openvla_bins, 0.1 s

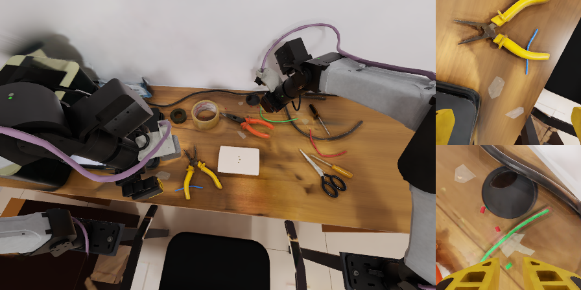R 174 -144 627, -23 8 97, 75 -62 23, 17. L -151 50 428, 28 35 89, 32 84 -43, 94. Camera 552, -5 -43 -90

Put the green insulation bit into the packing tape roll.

128 129 130 127 128 128 50 128 128 128 128 128 128 255
